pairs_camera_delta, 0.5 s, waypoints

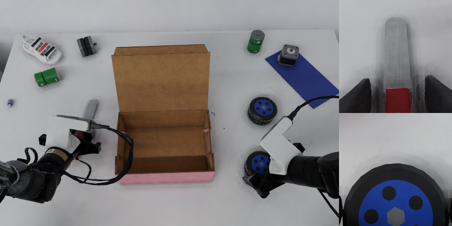R 214 127 712, -32 11 94, 72 -61 32, 87. L -223 45 774, 15 -43 89, 99 13 -11, 44. Camera 706, -2 -49 -87

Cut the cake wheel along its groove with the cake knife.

R: position x=+0 y=+0 z=+0 rotation rx=-0.5 ry=+0.0 rz=+0.2 grip=-42 | L: position x=+0 y=+0 z=+0 rotation rx=-0.1 ry=-0.1 rz=+0.1 grip=-44
